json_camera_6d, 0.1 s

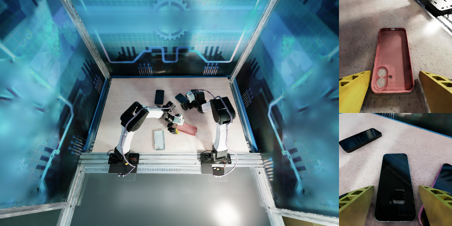R 140 -94 1151, -53 -23 82, 75 -57 33, 85. L 79 105 1043, 70 57 44, -36 80 -48, 89. Camera 972, -1 -50 -87
{"right": {"position": [0.140, -0.094, 1.151], "rotation": [-0.393, -0.785, -0.478, 0.751, -0.574, 0.326], "gripper": 0.085}, "left": {"position": [0.079, 0.105, 1.043], "rotation": [0.622, -0.176, -0.763, -0.357, 0.804, -0.476], "gripper": 0.089}}

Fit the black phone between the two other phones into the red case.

{"right": {"position": [0.144, -0.071, 1.165], "rotation": [-0.400, -0.818, -0.413, 0.761, -0.548, 0.347], "gripper": 0.085}, "left": {"position": [0.076, 0.109, 1.056], "rotation": [0.672, -0.174, -0.719, -0.330, 0.800, -0.502], "gripper": 0.090}}
